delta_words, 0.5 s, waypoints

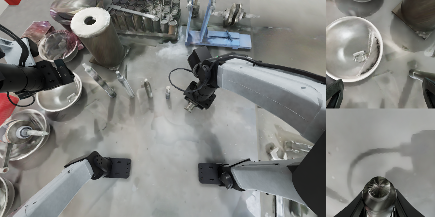R 116 495 187, -7 100 1, 81 6 -59, 33. L -353 340 211, -21 85 49, 92 1 38, 97. Camera 540, -2 95 31, 100 2 0

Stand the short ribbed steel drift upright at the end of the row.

R left 11 up 24 away 20 tipaway 30 ccw 10 tipright 17 close 33 L right 0 open 1
